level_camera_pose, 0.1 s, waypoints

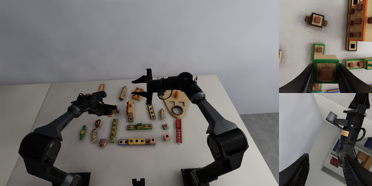R -35 519 437, -92 33 21, -3 47 -88, 46. L -203 737 433, 24 93 28, 97 -25 2, 31. Camera 887, -2 79 62, 100 3 0
R491630359408533521497547412046 L449684358524593528597475502031

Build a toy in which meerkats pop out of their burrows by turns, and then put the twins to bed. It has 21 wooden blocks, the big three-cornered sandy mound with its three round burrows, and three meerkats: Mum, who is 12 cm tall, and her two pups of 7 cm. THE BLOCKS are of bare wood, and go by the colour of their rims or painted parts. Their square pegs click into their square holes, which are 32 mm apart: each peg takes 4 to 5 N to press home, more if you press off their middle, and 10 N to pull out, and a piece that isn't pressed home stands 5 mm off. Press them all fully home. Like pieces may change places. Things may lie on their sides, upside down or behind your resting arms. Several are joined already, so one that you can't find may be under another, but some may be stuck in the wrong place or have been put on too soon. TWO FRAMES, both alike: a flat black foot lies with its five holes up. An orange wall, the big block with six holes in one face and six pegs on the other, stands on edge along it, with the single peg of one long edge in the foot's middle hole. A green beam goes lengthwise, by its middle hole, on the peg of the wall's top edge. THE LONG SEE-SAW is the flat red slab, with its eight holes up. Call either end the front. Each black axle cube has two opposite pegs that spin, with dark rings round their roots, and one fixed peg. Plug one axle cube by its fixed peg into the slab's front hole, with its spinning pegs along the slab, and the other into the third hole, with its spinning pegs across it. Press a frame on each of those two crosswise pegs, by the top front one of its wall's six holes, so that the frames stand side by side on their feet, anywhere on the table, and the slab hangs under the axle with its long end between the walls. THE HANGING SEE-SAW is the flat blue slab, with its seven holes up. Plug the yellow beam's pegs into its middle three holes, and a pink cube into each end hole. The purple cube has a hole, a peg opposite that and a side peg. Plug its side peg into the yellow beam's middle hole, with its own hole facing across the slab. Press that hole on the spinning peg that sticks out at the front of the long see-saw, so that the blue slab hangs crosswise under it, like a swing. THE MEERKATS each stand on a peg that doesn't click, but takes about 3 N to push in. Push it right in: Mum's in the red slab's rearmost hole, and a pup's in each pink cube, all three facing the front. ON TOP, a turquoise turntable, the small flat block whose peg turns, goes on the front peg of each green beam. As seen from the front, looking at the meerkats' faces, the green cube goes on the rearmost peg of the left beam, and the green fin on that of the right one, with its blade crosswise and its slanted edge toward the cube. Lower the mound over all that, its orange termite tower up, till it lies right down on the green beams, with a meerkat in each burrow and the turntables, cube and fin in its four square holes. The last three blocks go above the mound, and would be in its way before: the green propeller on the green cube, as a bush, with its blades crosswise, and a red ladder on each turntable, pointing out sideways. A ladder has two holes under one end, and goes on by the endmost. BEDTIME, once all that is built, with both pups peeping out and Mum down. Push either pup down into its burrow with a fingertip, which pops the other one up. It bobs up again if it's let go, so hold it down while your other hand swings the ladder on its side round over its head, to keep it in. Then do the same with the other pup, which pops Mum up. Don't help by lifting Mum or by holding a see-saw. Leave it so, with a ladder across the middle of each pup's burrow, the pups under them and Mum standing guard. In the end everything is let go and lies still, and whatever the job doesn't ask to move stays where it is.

R492627359408532521496549413045 L451696360507596526600494497000
